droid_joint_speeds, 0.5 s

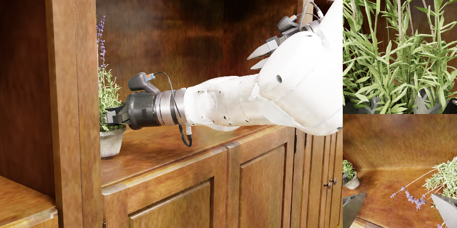R joints 69 -13 -100 -125 109 -11 -2, 474 -187 189, 77 49 -42, 34 -86 -37, 87. L joints 64 -59 -37 -83 -47 -7 57, 632 248 92, 93 33 -15, 34 -94 2, 22. Camera -91 884 284, 61 -76 -19, -78 -63 0

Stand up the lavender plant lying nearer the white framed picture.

[0.00, 0.00, 0.00, 0.00, 0.00, 0.00, 0.00, 0.00, 0.00, 0.00, 0.01, 0.02, 0.02, -0.01, -0.01, 1.00]
